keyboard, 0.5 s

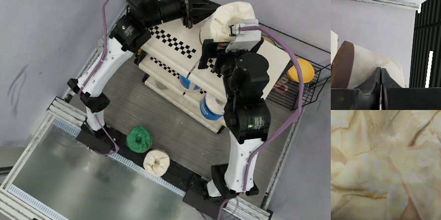R 162 503 297, -5 25 97, 100 0 5, 91. L 131 433 376, 96 -10 24, -14 -98 14, 0. Camera 988, 0 98 21, 100 0 0

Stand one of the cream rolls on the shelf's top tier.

R> d10 f14 w10 e1 x1 L> d9 f30 w29 k1 q3 j1
